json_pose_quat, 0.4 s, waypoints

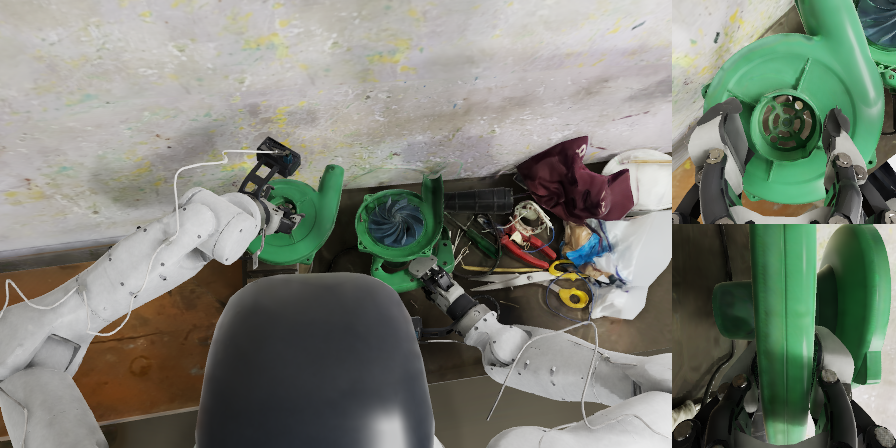R 406 -207 119, 79 59 -18, 19 6 98, 32. L 476 49 291, 46 -33 -83, -59 -81 -1, 63. Camera 56 -31 1208, 39 -2 -92, -6 -100 -1
{"right": {"position": [0.406, -0.207, 0.119], "rotation": [0.267, 0.368, 0.675, 0.581], "gripper": 0.032}, "left": {"position": [0.476, 0.049, 0.291], "rotation": [0.089, 0.908, -0.297, 0.281], "gripper": 0.063}}

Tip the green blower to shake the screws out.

{"right": {"position": [0.404, -0.207, 0.111], "rotation": [0.269, 0.329, 0.667, 0.612], "gripper": 0.000}, "left": {"position": [0.479, 0.032, 0.294], "rotation": [0.091, 0.908, -0.307, 0.269], "gripper": 0.021}}
